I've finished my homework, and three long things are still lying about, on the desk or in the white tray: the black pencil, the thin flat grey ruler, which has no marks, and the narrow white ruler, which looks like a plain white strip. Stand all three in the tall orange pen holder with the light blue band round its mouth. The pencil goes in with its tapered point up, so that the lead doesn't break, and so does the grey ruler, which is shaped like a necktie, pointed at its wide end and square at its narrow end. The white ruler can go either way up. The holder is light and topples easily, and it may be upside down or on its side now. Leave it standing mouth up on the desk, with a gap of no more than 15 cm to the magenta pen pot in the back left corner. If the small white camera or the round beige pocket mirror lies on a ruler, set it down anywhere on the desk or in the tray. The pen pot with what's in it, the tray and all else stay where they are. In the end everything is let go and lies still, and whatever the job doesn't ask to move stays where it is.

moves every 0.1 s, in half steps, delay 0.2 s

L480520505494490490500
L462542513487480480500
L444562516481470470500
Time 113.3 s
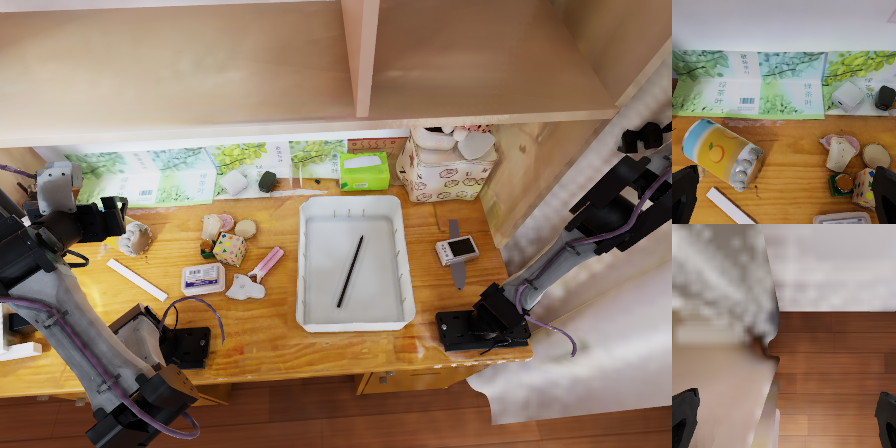C560 R648641377499588547600498505090 L392643343498557582600496505090

L437570521479466468500
L433566518481464470500
L433560518482462473500
L433558518482462473500
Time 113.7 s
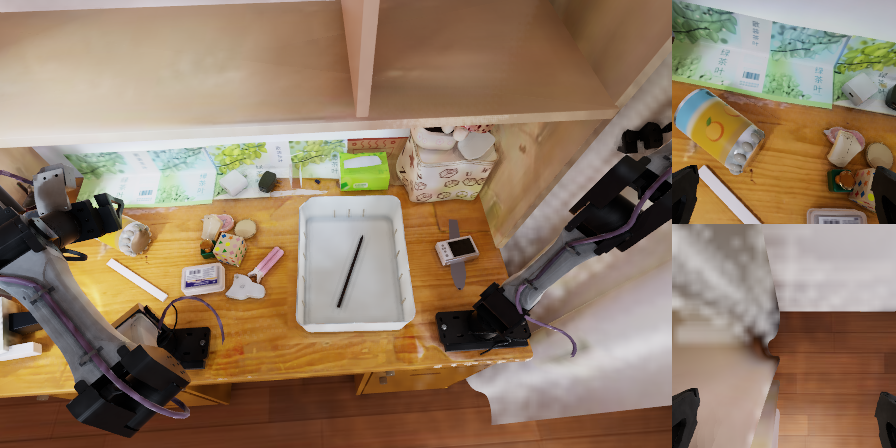C560 R648641377499588547600498505090 L385653345498566575597482518090

L435558518482462473500
L435560518482460473500
L437560519482460473500
L439560519482460473500
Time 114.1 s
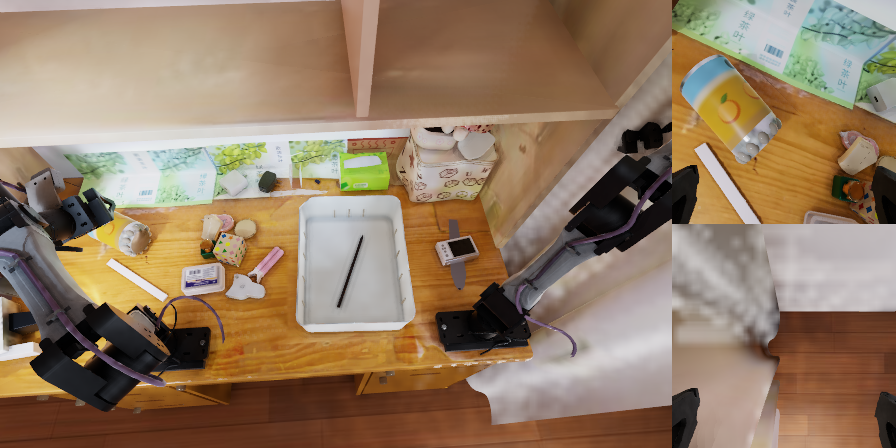C560 R648641377499588547600498505090 L375665349498577564586469540090

L439560519482458473500
L439560519482458475500
L441556520482458475500
L443552522483458477500
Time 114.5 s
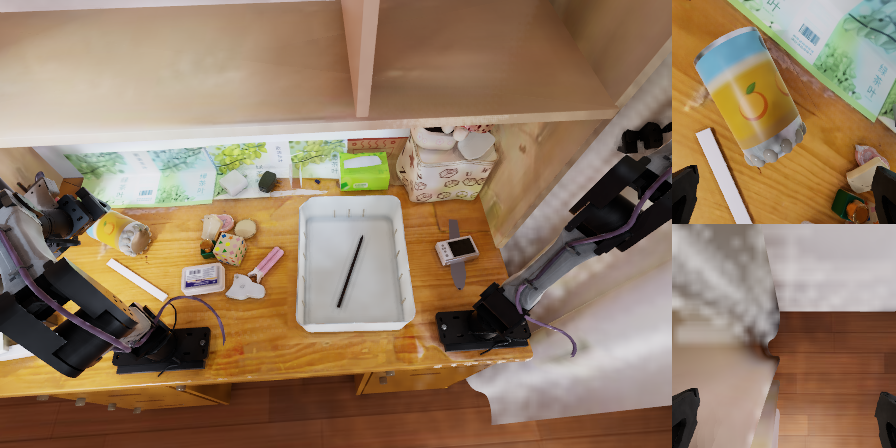C560 R648641377499588547600498505090 L367677351501584554571461559090

L446548523485458479500
L461530517491468487500
L474526514489470487500
L482524514489474487500
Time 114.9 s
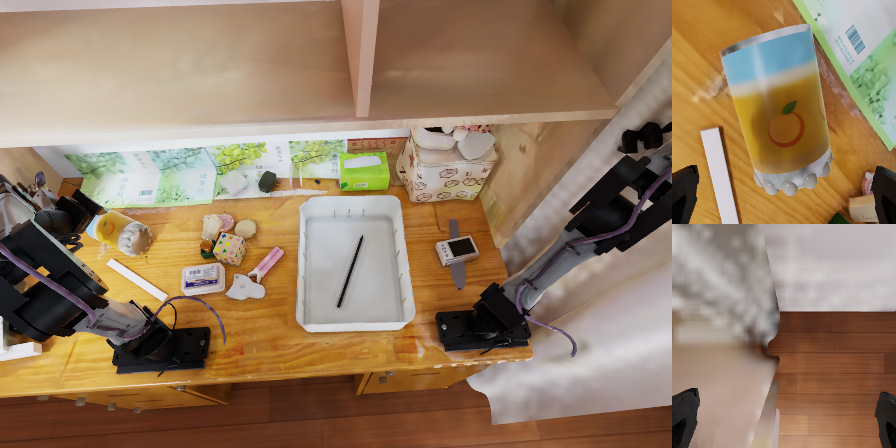C560 R648641377499588547600498505090 L361687354504589545553460575090

L484528514489474485500
L489522510490482489500
L496516509494490492500
L499510510495496497500
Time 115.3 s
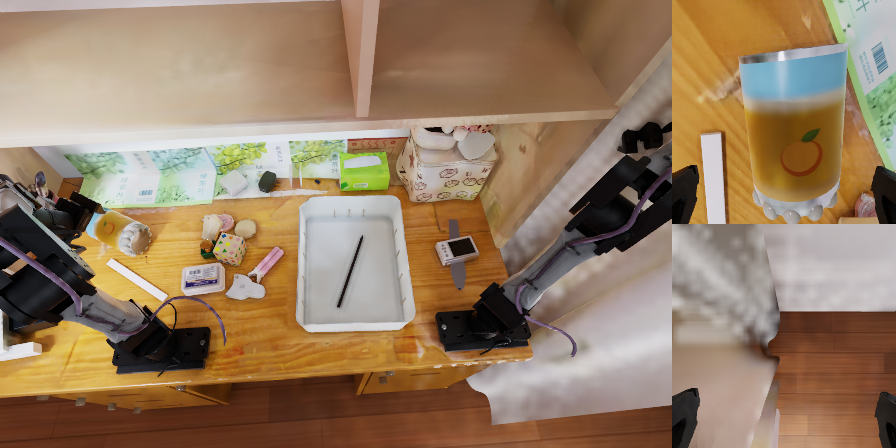C560 R648641377499588547600498505090 L359691355506591541542460582090

L501512511495500497500
L503514511493502496500
L502514509493502496500
L502514509493502496500
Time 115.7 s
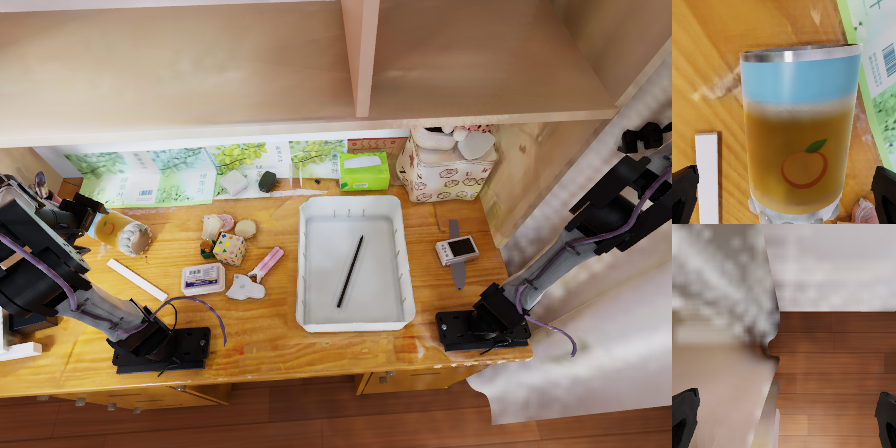C560 R648641377499588547600498505090 L360694356508592539539461583090

L502512507495502497500
L500508506
L499502504
L499498504
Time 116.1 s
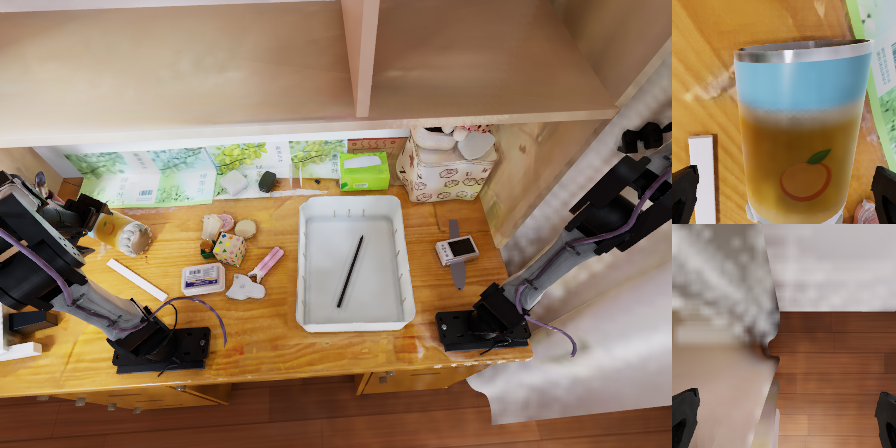C560 R648641377499588547600498505090 L360696357511592537539462584090

L499498504
hold
L499498504
hold
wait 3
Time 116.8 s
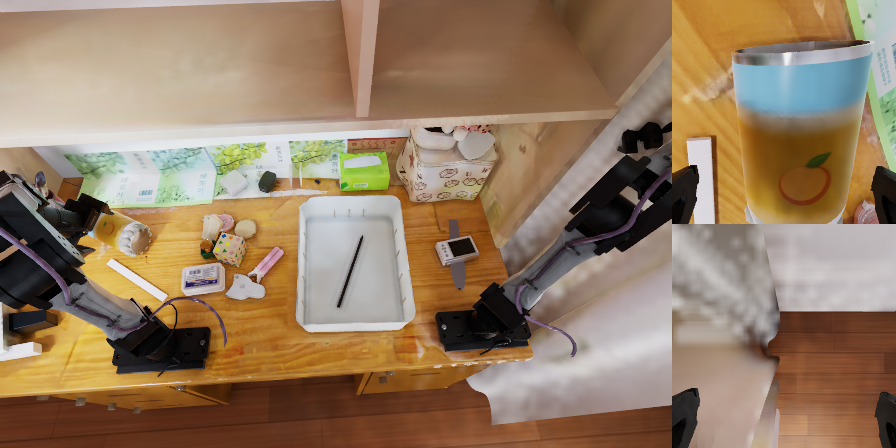C560 R648641377499588547600498505090 L360696358510592537539462584090

L501502496
L503502497
L503500497
L503500497
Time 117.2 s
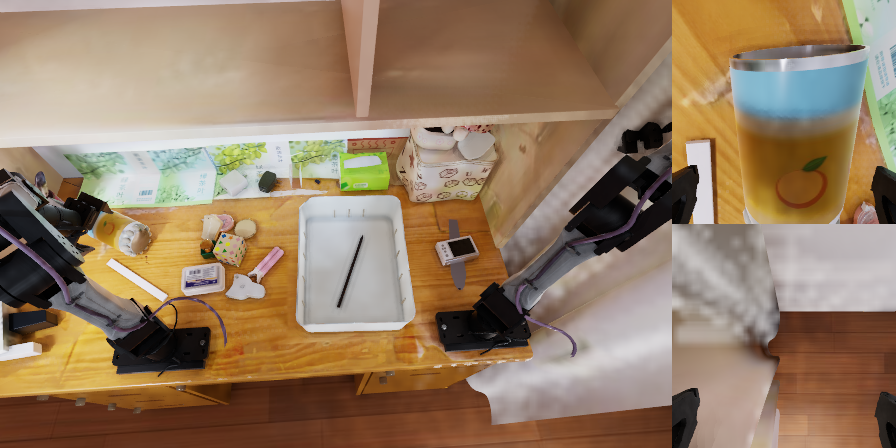C560 R648641377499588547600498505090 L360696358510593536539463584090

L503500497
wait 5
L507506504497502497500
L513512512495502495500
L518518519496504493500
L518520519494504492500
L514524516494502492500
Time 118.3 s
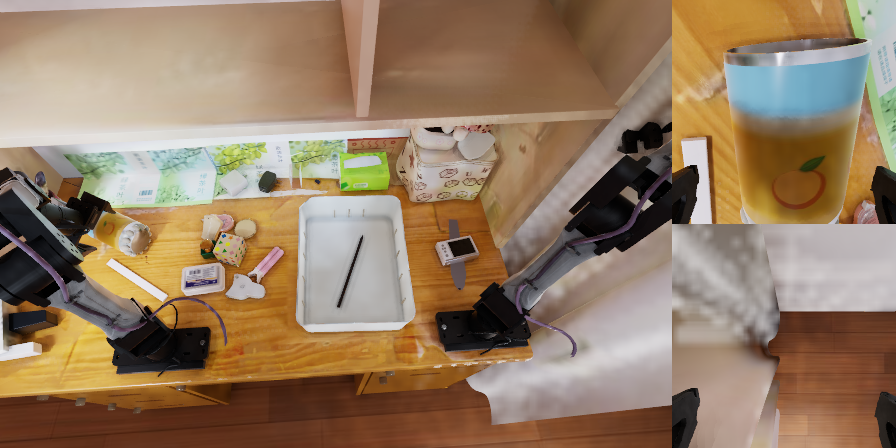C560 R648641377499588547600498505090 L362698359513593534540464584090

L511524515494502492500
L509528513494502492500
L507530512494502492500
L507530512493504494500
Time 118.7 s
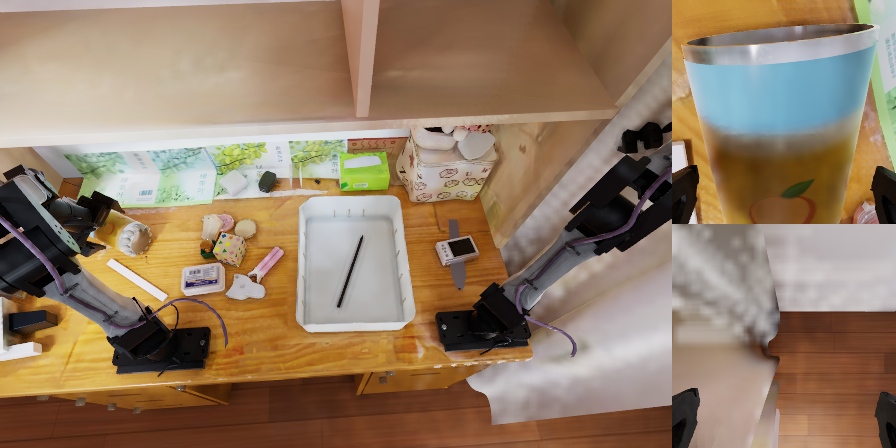C560 R648641377499588547600498505090 L364701361517594530540465585090

L507530512495504495500
L507530512495504495500
L505530512495502495500
L502520509
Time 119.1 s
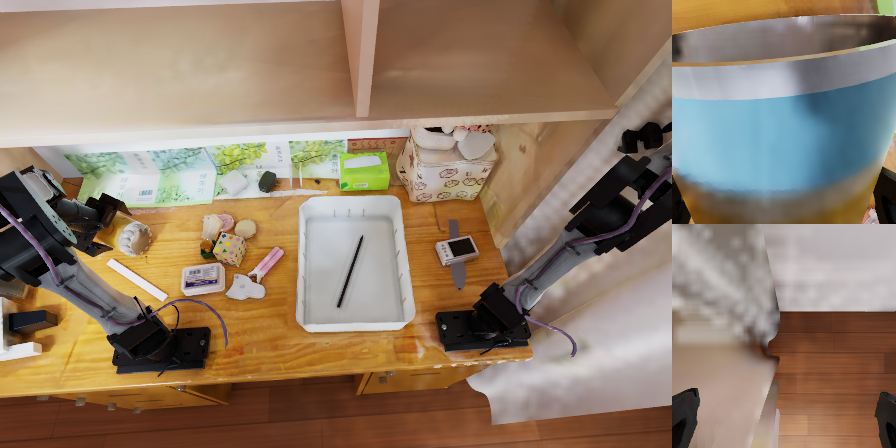C560 R648641377499588547600498505090 L365707363522594525541468585090

L500510506
L498502506
L498502506
L499502504502500501495
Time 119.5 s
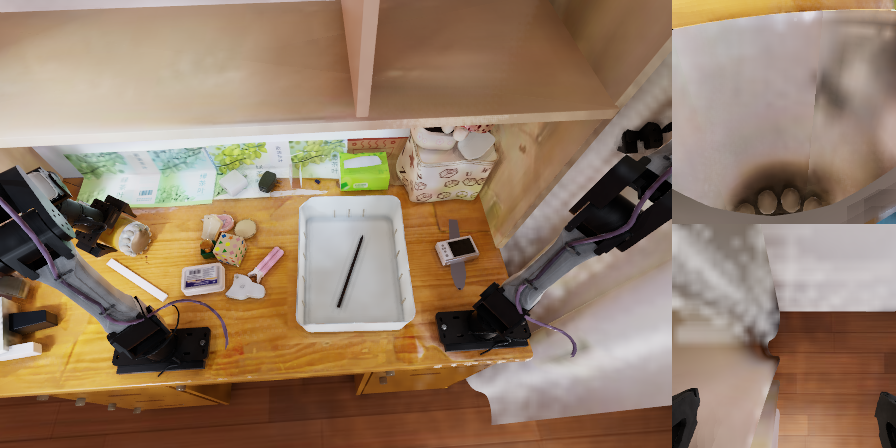C560 R648641377499588547600498505090 L366709364524594523541469586090

L499502504501500498495
L499502504501500498492
L499502504501500498492
L502502501501500498492
L504502499501500498492
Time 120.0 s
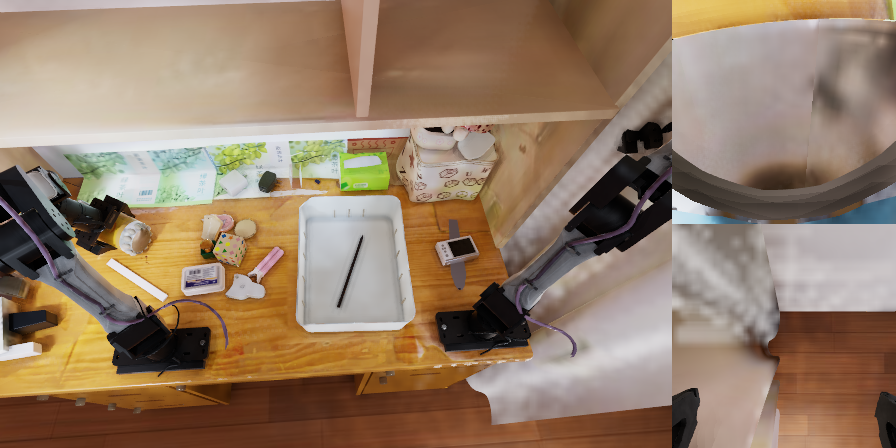C560 R648641377499588547600498505090 L365709364523594524541468586083

L504502499501500498495
L504502499501500498495
L501480504513506505506
L500458508528512511500
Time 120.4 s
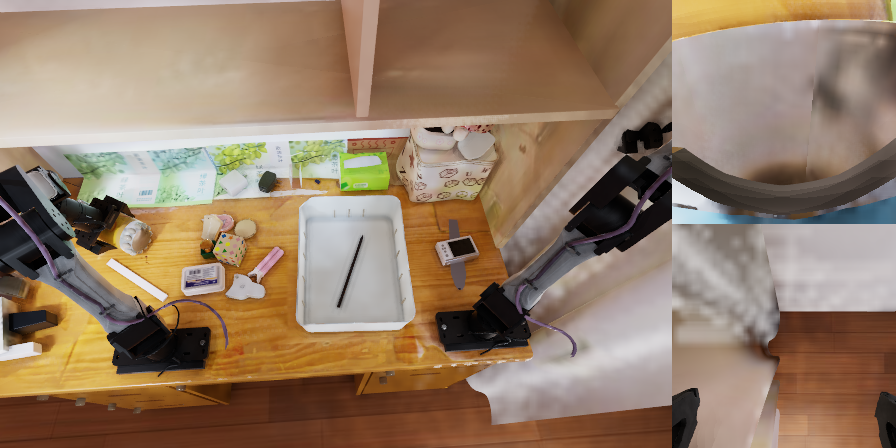C560 R648641377499588547600498505090 L365709364523594524541468586082

L495442517541518517500
L493428527550522521500
L487436536552524524500
L483448541554524524500
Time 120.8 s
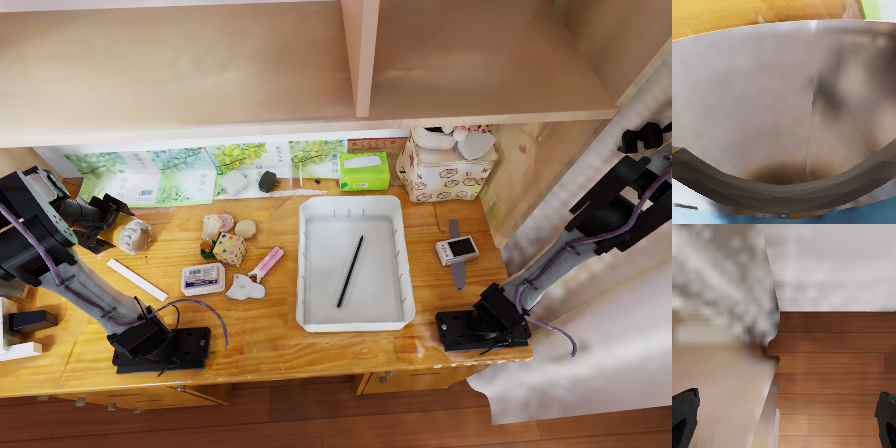C560 R648641377499588547600498505090 L366703365520592534547461579082

L483460543553526526500
L480462546555526527500
L477460550556528531500
L475458556558528532500
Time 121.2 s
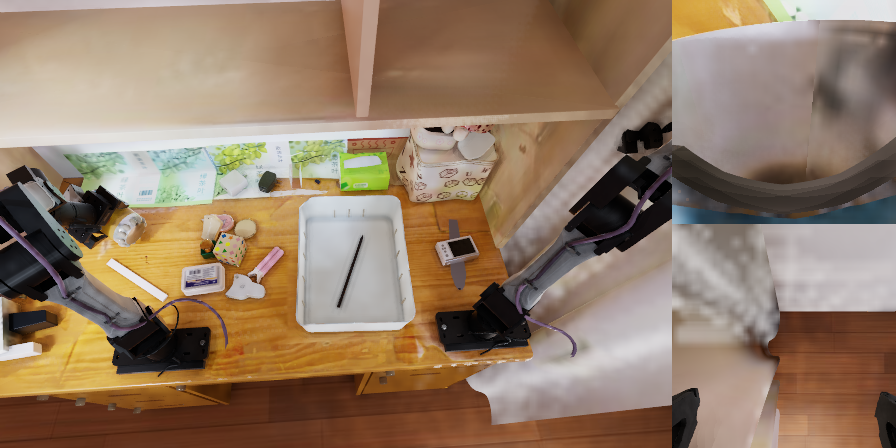C560 R648641377499588547600498505090 L364700369516586548557452567082

L475456556559528534500
L475454556559528536500
L476454552561530536500
L477454550560530538500
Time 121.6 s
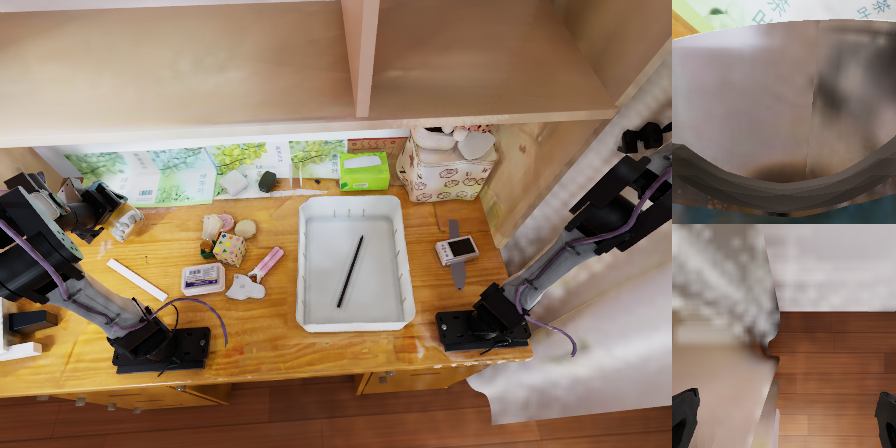C560 R648641377499588547600498505090 L362699374513576564569447549082

L480456546560530538500
L485462542558530538500
L489466536556530539500
L490464532555530541500
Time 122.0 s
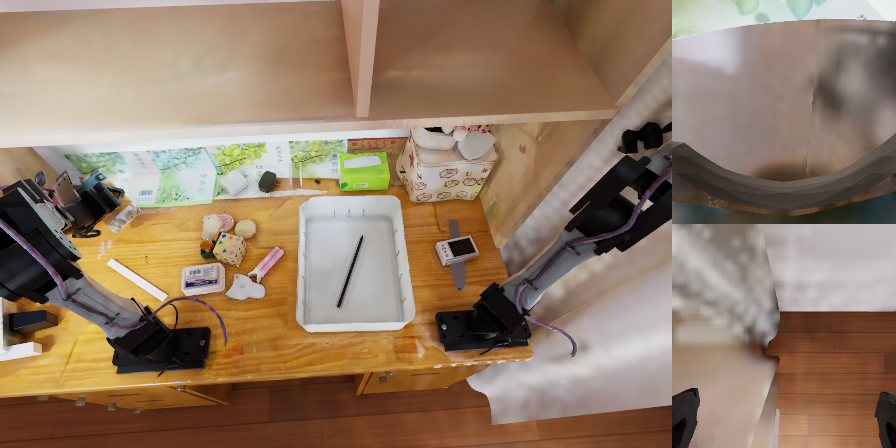C560 R648641377499588547600498505090 L359696380511561578581449529082

L490460530557532544500
L493460527557532544500
L497460520558532546500
L503462513556532546500
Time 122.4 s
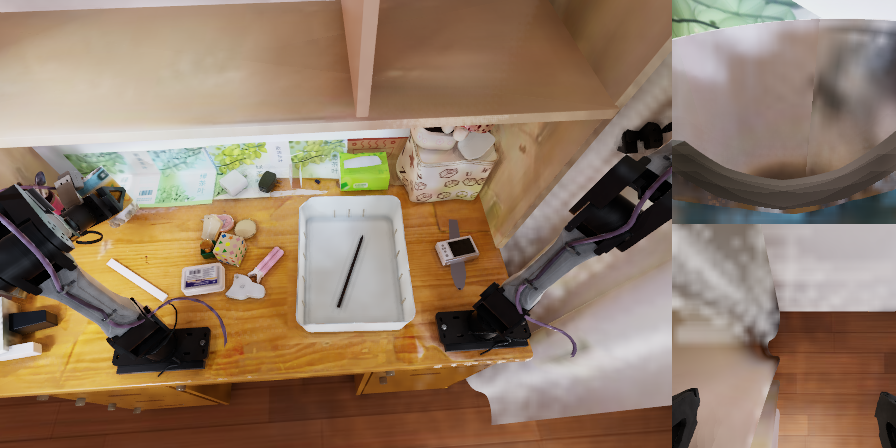C560 R648641377499588547600498505090 L358696384514544589590457507082

L506466508556532548500
L509468504555534550500
L510474501548530546500
L511476497541524540500
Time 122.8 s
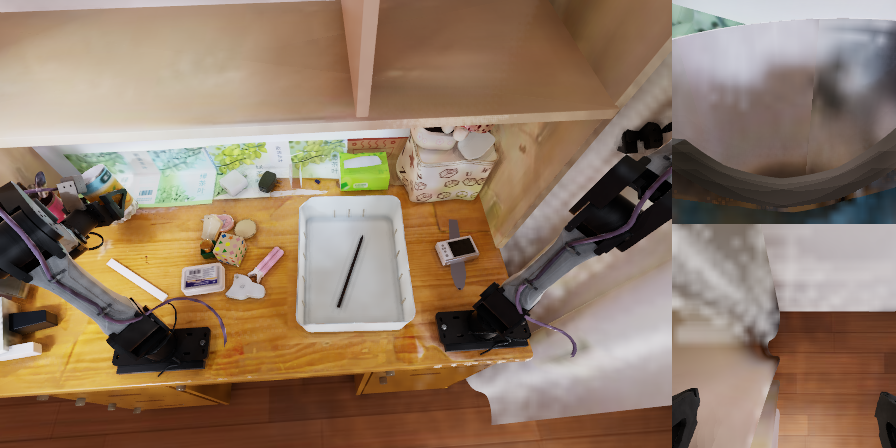C560 R648641377499588547600498505090 L357696385519530593595469491082

L512478493534520536500
L513484491531518531500
L513490491527518530500
L511490490523514524500
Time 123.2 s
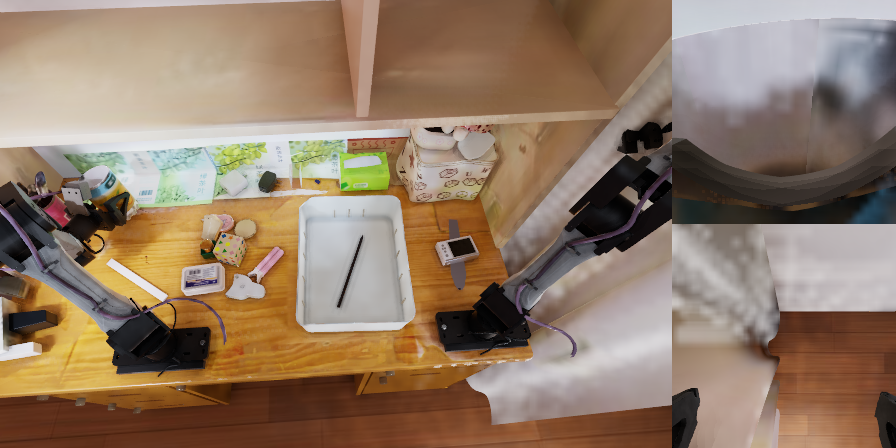C560 R648641377499588547600498505090 L358697386525518595596486477082

L509484490518510519500
L504480493516508517500
L504484493513506514500
L504488491510504511500
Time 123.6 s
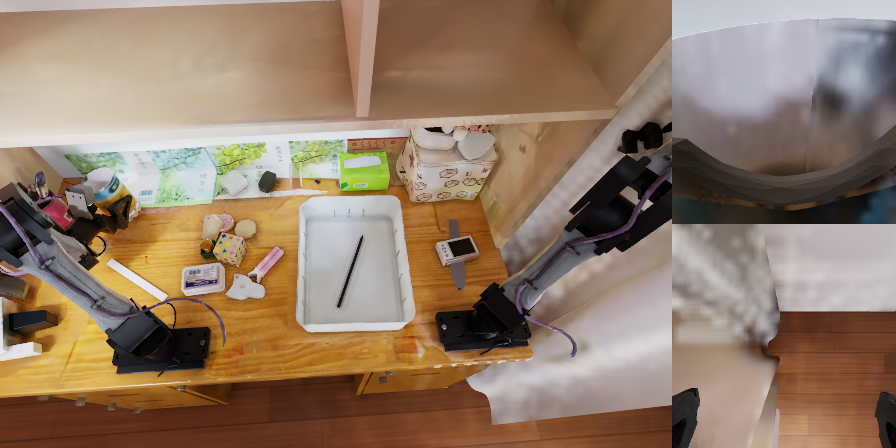C560 R648641377499588547600498505090 L359697386528514595596492473082

L504488493508504510500
L504488493508504510500
L504488493508504510500
L504488493508504508500
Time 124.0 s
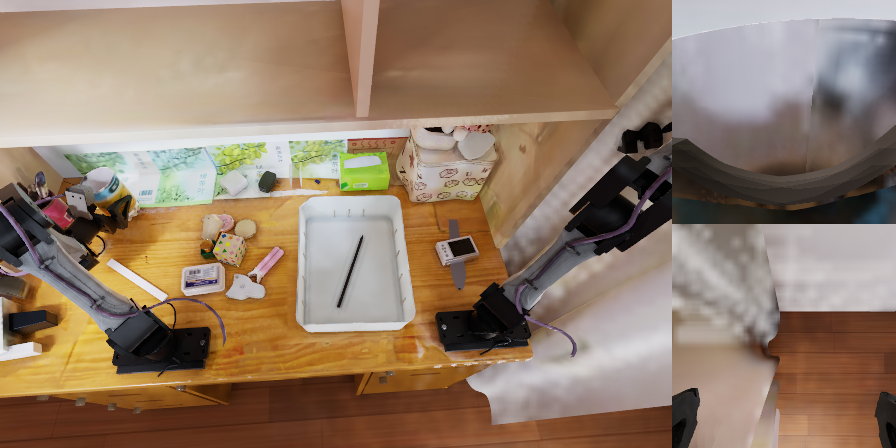C560 R648641377499588547600498505090 L359697386529514595596494472082

L504488493508504508500
L502488492508504508500
L502490492508504508500
L502490492506504508500
L502490492506502508500
L502490492506502508500
L502490492506502508500
L502490492506502508500
L502490492506502508500
L502490492506502508500
L502490492506502508500
L504490493507502506500
L503490495505502505500
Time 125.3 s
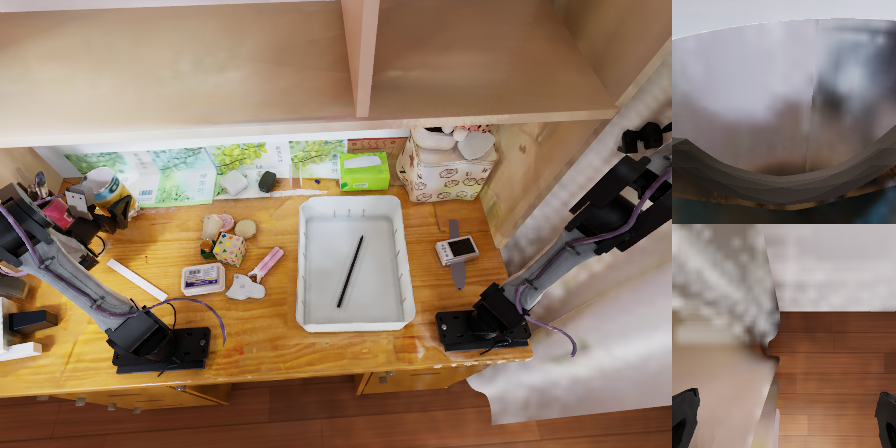C560 R648641377499588547600498505090 L359697385529513595596495472082

L502492499505502503500
L502494499
L501496498
hold
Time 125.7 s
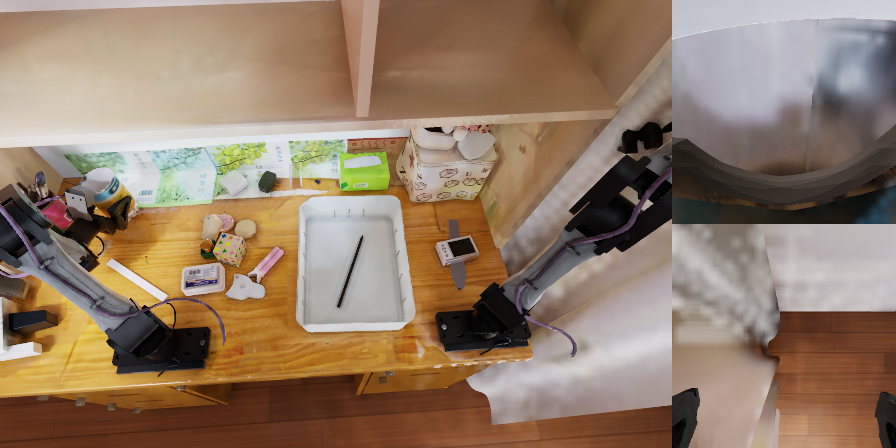C560 R648641377499588547600498505090 L359696385529512595596498471082

hold
hold
hold
L502504499
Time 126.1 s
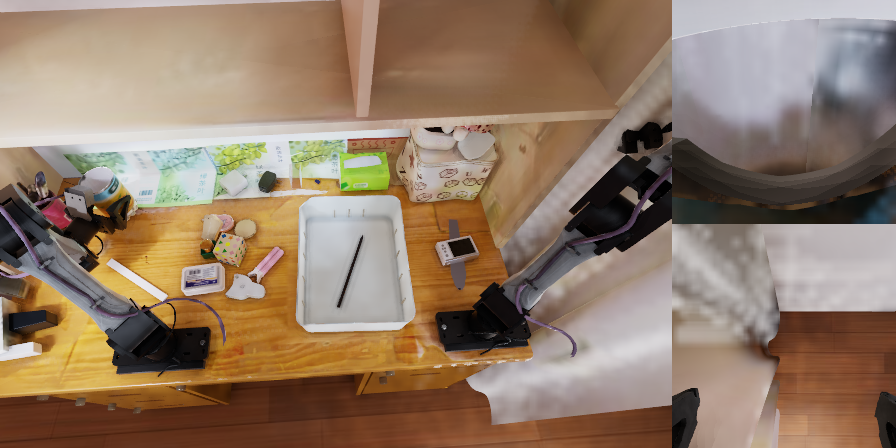C560 R648641377499588547600498505090 L359695385529511595596500471082

L502504499
hold
hold
hold
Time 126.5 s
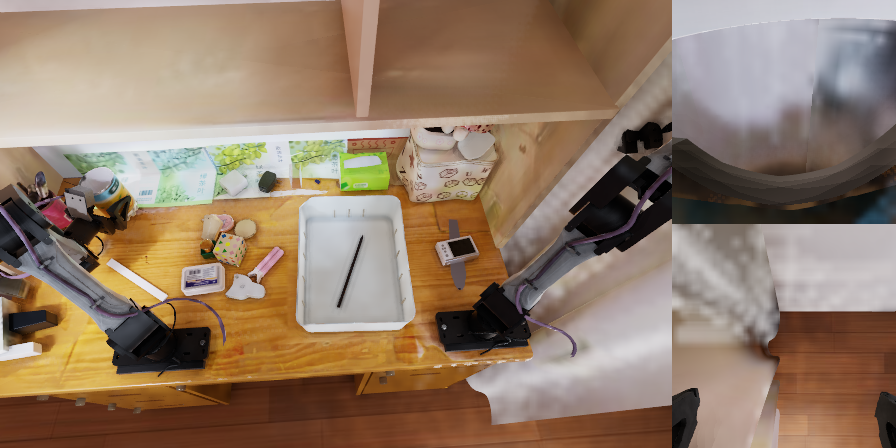C560 R648641377499588547600498505090 L359696385529511595596499471082

L502504494
L501504490
L501506488
L500504485
L502504484
L502504486
L502504486
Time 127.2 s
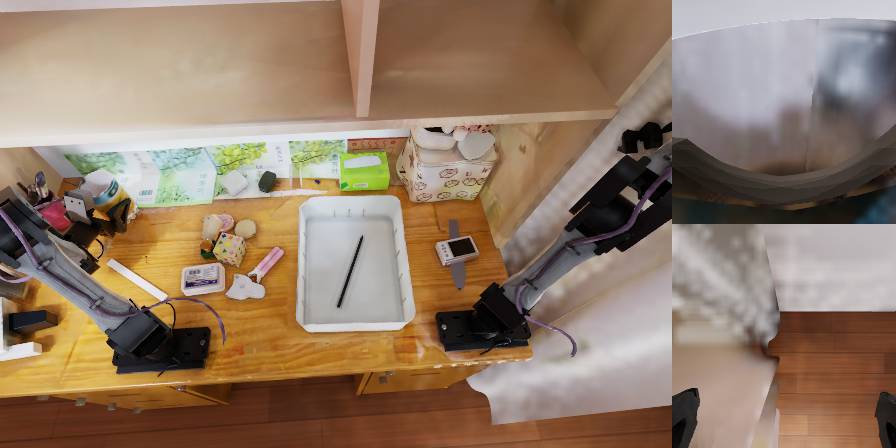C560 R648641377499588547600498505090 L359696382529511595596497471082

L501506488
L503506488
L503508488
L504510486
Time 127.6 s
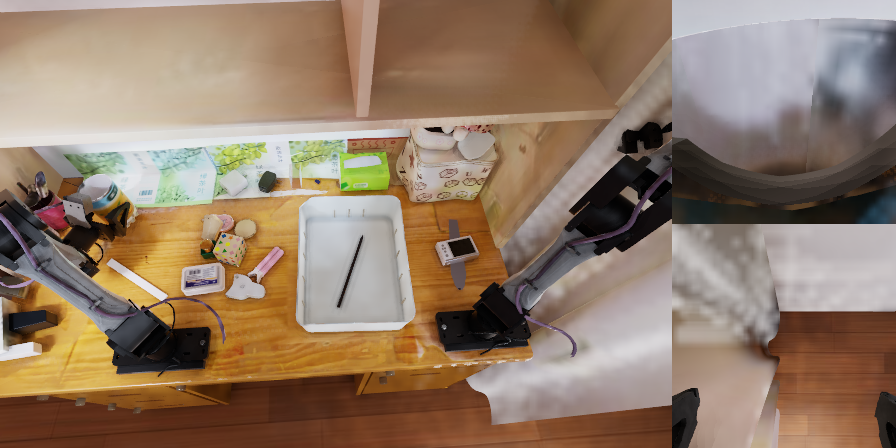C560 R648641377499588547600498505090 L359697380529511595596496471082

L503508488
L502512492
L502512494
L501512496
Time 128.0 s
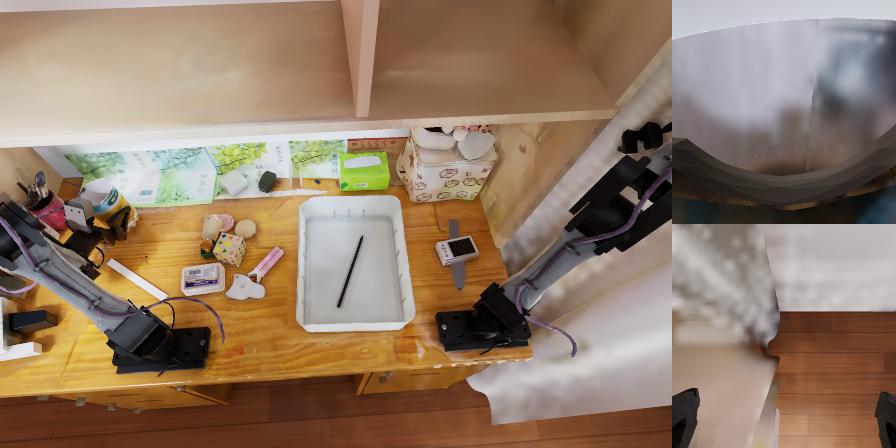C560 R648641377499588547600498505090 L360699378529511595596496471082

L501514498
L500520500
L498522499
L500500500500500500500
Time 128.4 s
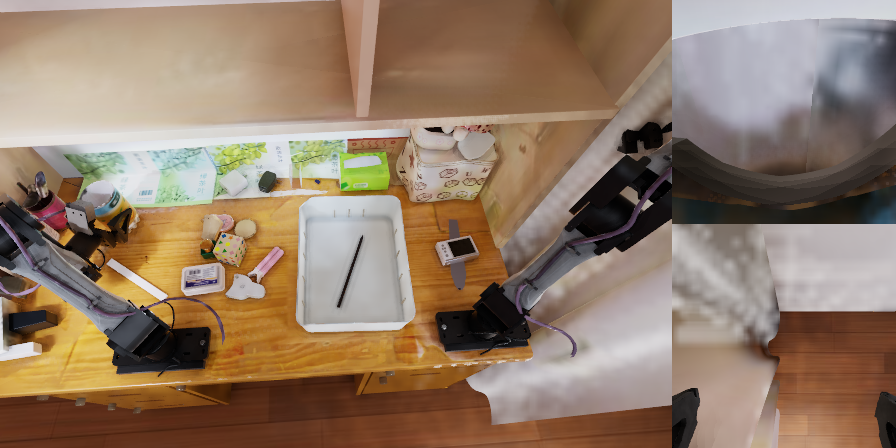C560 R648641377499588547600498505090 L360700378530510595595500470082

L500500500500500500500
hold
hold
L500502500498500499514
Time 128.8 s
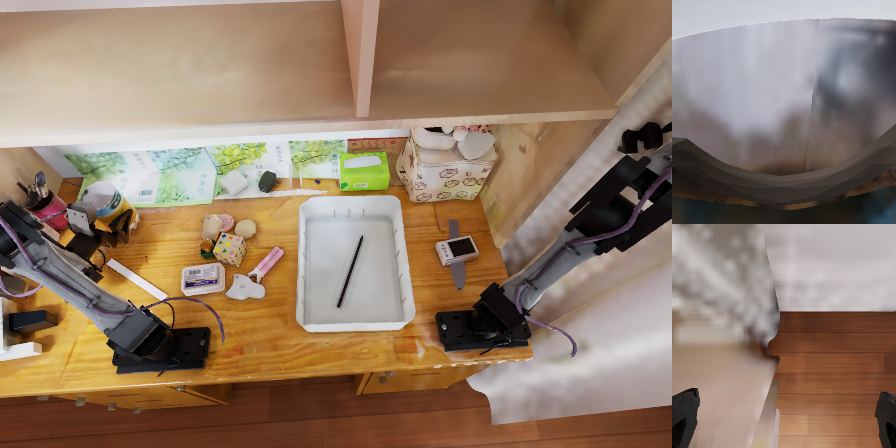C560 R648641377499588547600498505090 L360700378531509595595502469082

L500502500498500499508
L500502500498500499506
hold
hold
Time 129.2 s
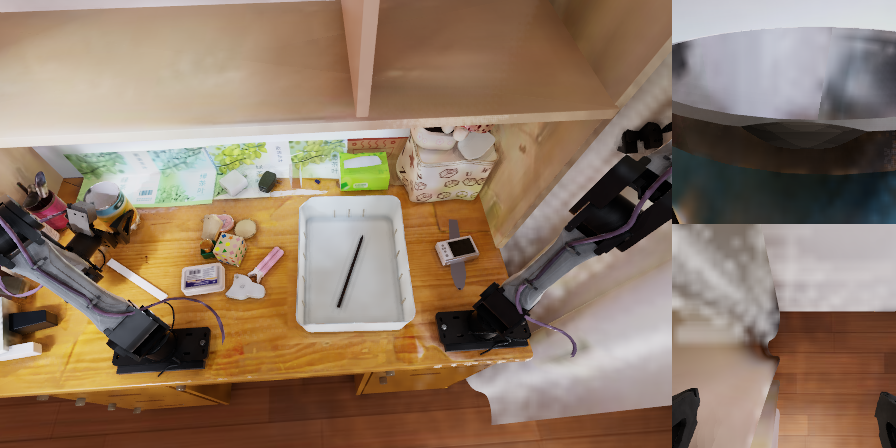C560 R648641377499588547600498505090 L360700378531509595595502469089

hold
L493496480497492495500
L486490457496484493500
L483482440497478495500
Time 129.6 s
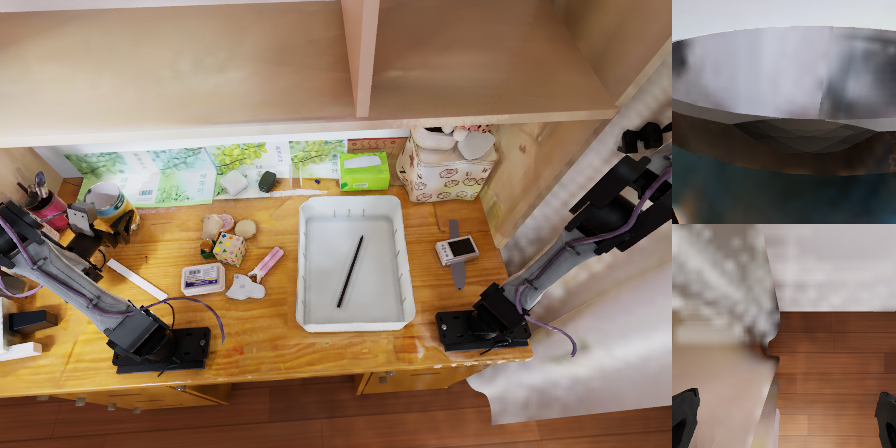C560 R648641377499588547600498505090 L361700377531509595595501469089

L481470439500478500500
L485472445497478497500
L491476446491476494500
L493490455483474485500
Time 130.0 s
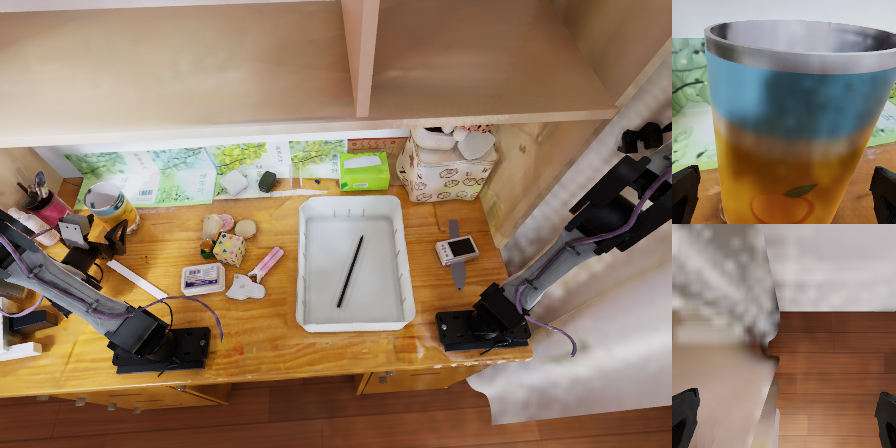C560 R648641377499588547600498505090 L358699366519511598598495482089

L491504463476472479500
L489522472470470474500
L488536476465468468500
L488544476459468467500
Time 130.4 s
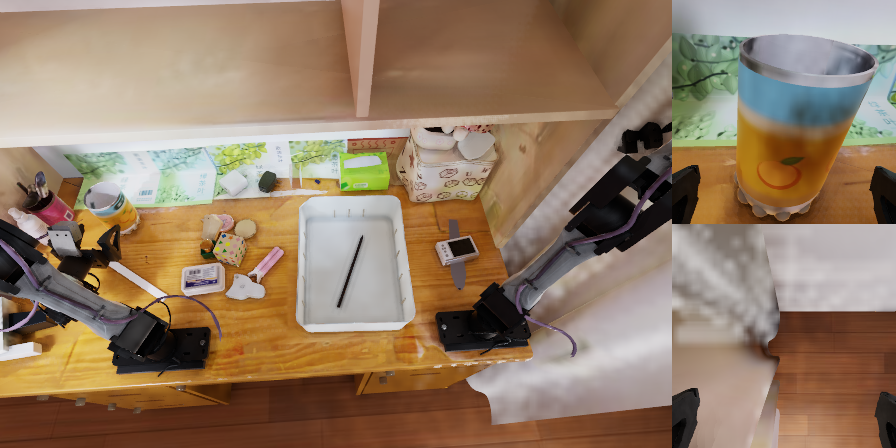C560 R648641377499588547600498505090 L358695360509516598599489493089

L488546476457466466500
L491546477455468468495
L491544477454468469495
L493540478452470469492
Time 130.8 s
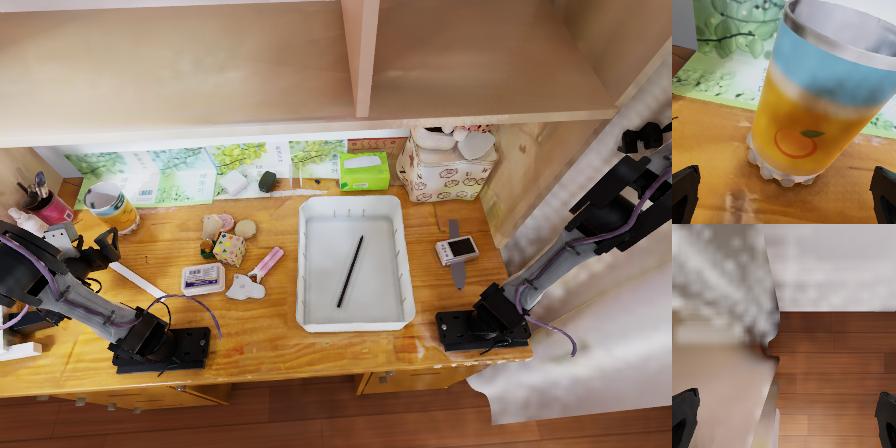C560 R648641377499588547600498505090 L356699357498532595597476510088

L491532477452470471493
L493526478451470473492
L498524477451470473494
L503522474449470472492
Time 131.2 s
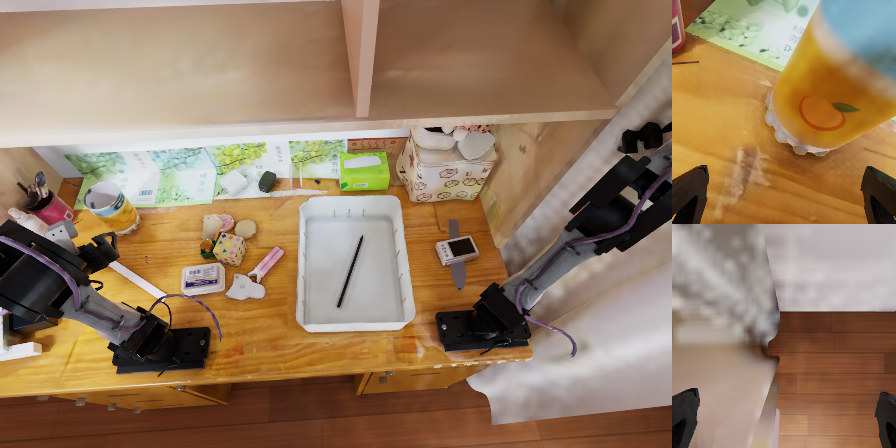C560 R648641377499588547600498505090 L355703354490553584590469530077

L503518472449468472495
L506510470448468476493
L509506467450468479495
L511502464450468479493
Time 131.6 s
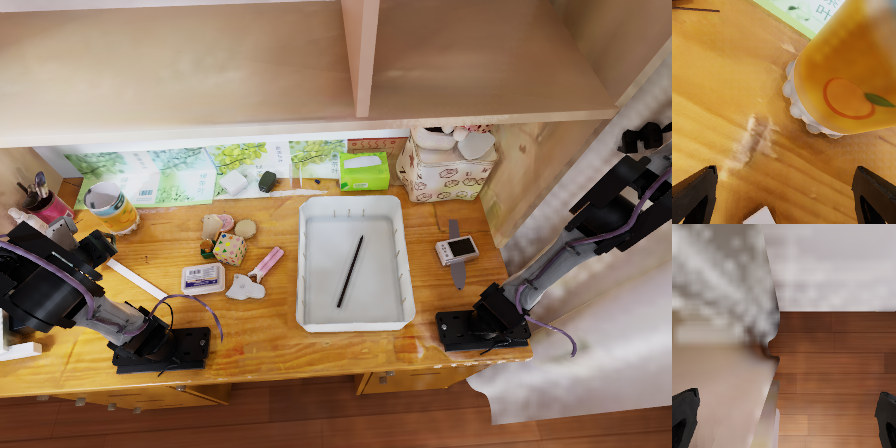C560 R648641377499588547600498505090 L356705352489570571583467545069

L513498458449468481495
L515492456447468482494
L518488455446468484500
L520484456446468486500
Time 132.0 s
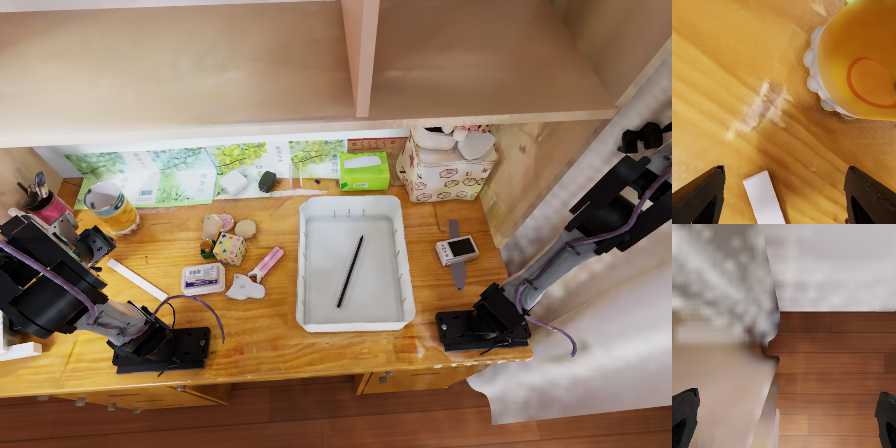C560 R648641377499588547600498505090 L358705349490585552573471562061

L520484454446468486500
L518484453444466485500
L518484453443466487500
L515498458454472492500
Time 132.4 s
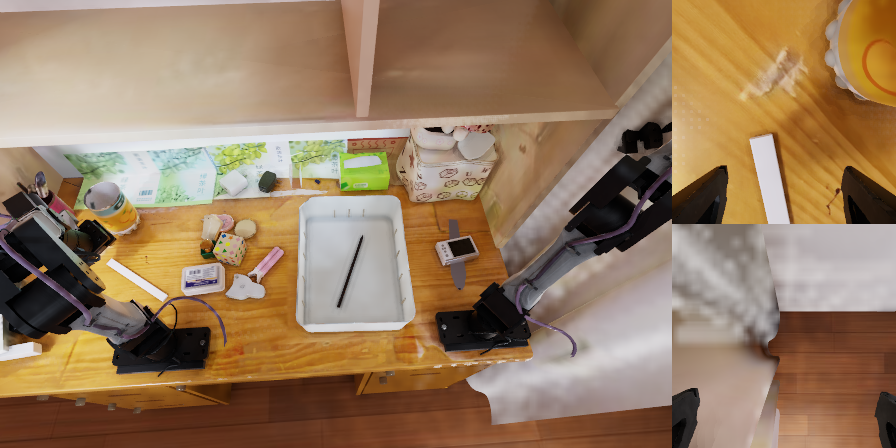C560 R648641377499588547600498505090 L361702346492596528562483576059

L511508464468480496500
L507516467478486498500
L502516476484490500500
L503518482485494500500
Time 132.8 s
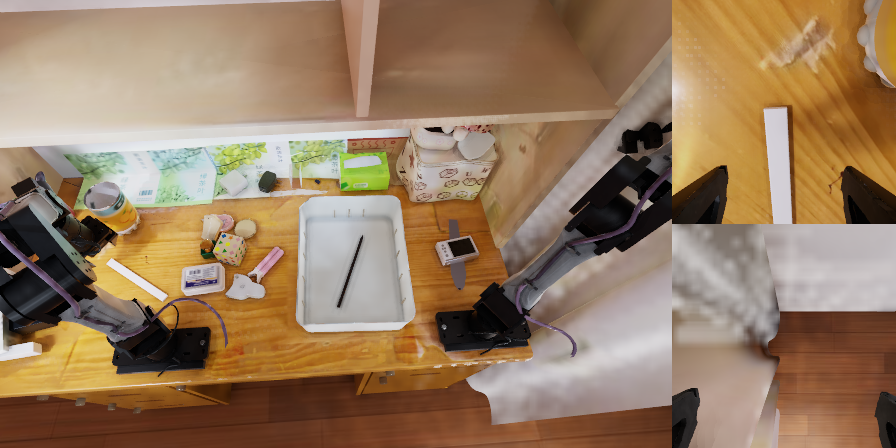C560 R648641377499588547600498505090 L362701344493599514555492583059

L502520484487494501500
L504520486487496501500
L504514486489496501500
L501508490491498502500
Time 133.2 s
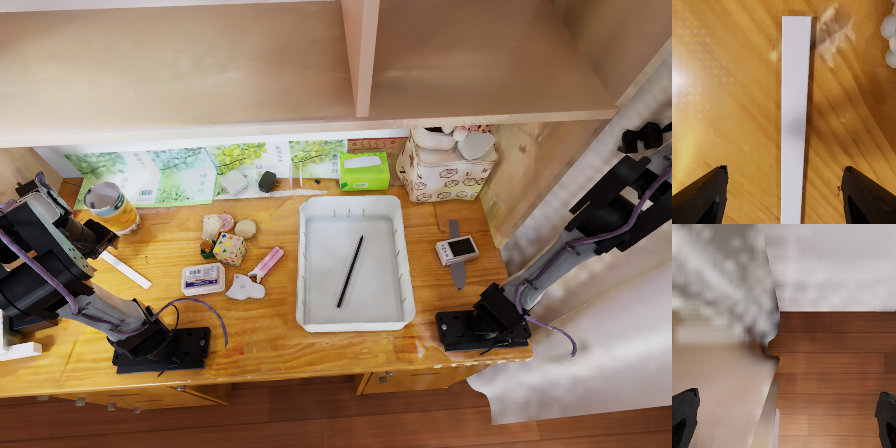C560 R648641377499588547600498505090 L363704342494599509553495585059

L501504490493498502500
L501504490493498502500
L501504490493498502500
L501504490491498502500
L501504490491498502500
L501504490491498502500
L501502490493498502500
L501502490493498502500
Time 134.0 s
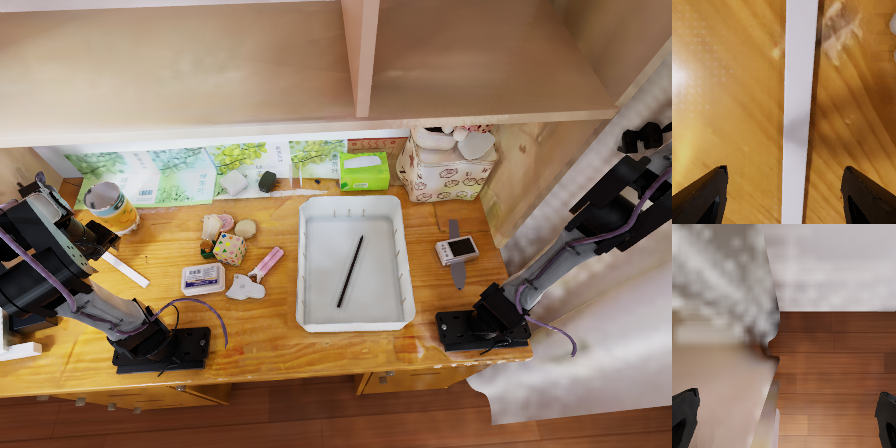C560 R648641377499588547600498505090 L363705342495600508552496585059

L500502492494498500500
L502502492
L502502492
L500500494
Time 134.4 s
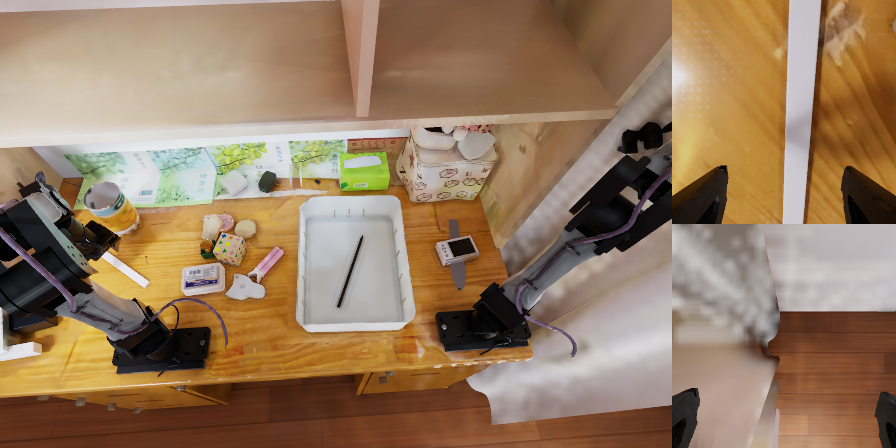C560 R648641377499588547600498505090 L363705342494600508552497585059

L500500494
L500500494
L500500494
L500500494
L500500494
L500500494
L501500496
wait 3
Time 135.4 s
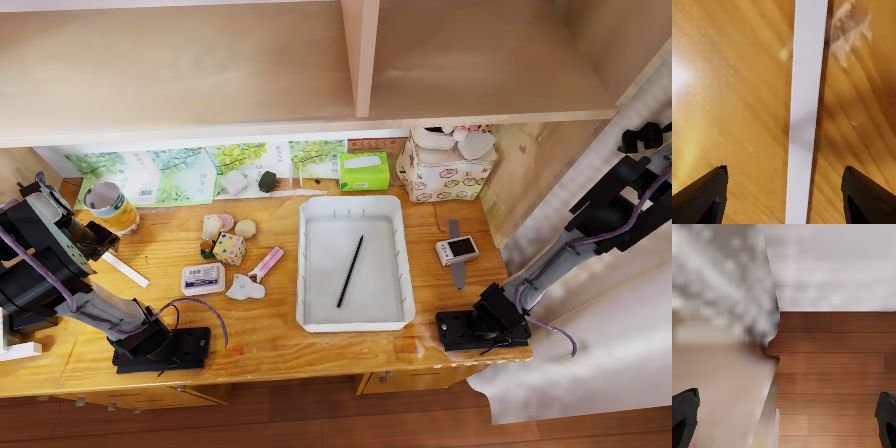C560 R648641377499588547600498505090 L362705342493600506551498586059

hold
L499502502499502502495
L494504507501502502495
L491506510501502502493
L488508513503502503493
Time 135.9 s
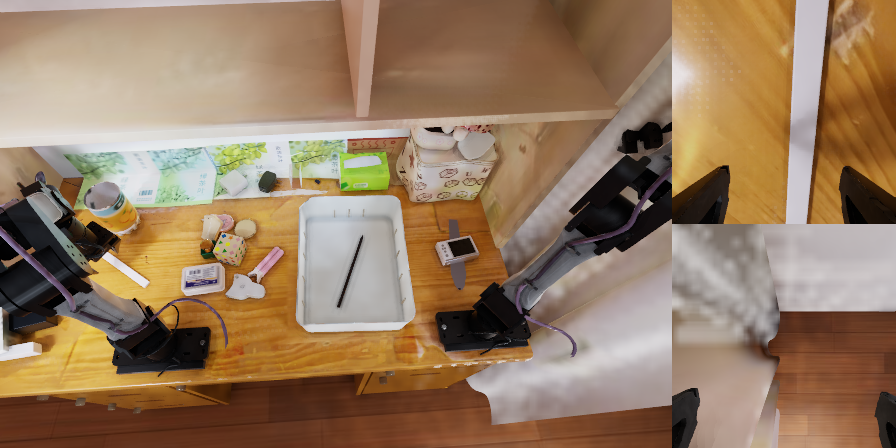C560 R648641377499588547600498505090 L363705341493600505552499586055

L485506519503502505493
L482504520504502507493
L479504524506504508493
L477502525508504508500
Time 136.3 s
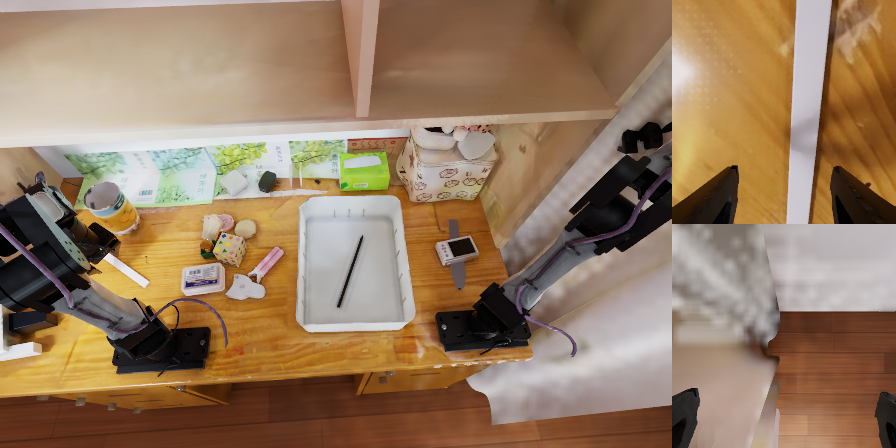C560 R648641377499588547600498505090 L362707342494600504552500585045

L477500525508502508500
L477500525508502508500
L477500525506504508500
L476500527506504508500
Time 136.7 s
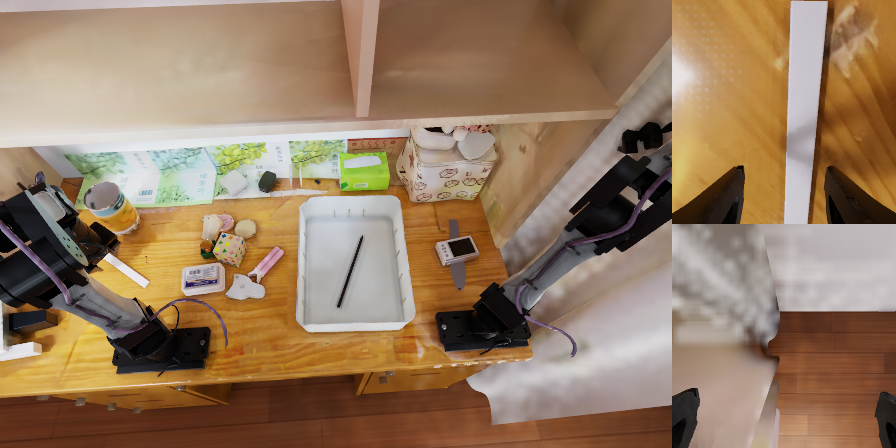C560 R648641377499588547600498505090 L361709343493600505552500585041

L476500527506504508500
L476500527508504508500
L477500525508504508500
L479502526508506508500
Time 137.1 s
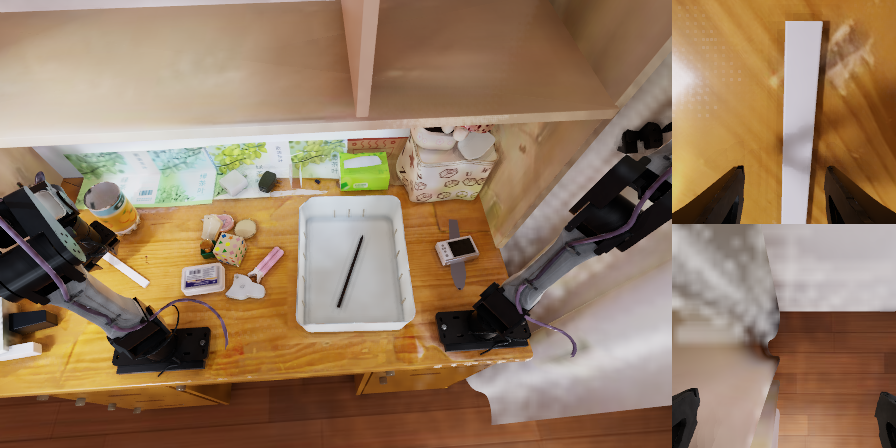C560 R648641377499588547600498505090 L360710345492600505552500585041

L479506524506506508500
L482504522507506506500
L485506519505504505500
L485508517505504505500
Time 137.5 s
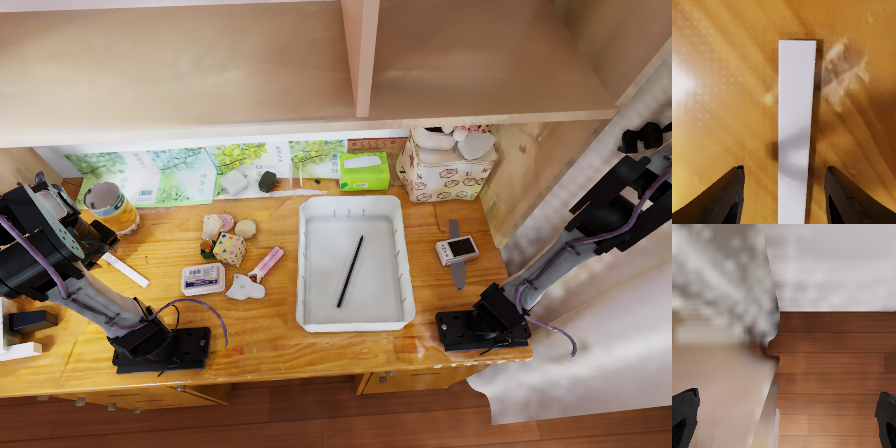C560 R648641377499588547600498505090 L358711346490599506553500585041

L488510515505504505500
L488512513505504505500
L491514510505504505500
L494516507503504503500
